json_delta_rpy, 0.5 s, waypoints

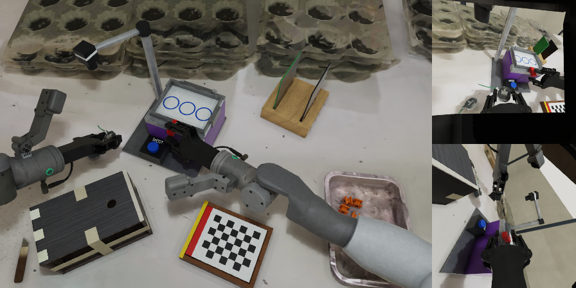R 521 116 131, 63 77 -13, 32 -11 94, 35. L 517 257 124, 66 -52 -55, -39 -86 34, 40. Camera 125 21 752, 51 -1 -86, -3 -100 0

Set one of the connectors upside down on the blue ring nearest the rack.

{"right": {"position": {"x": -69.4, "y": -76.6, "z": 21.4}, "rotation": {"roll": 14.5, "pitch": 12.0, "yaw": 2.5}, "grip": 0.60}, "left": {"position": {"x": -61.4, "y": -129.8, "z": 36.5}, "rotation": {"roll": -15.8, "pitch": -4.5, "yaw": -12.7}, "grip": 0.28}}
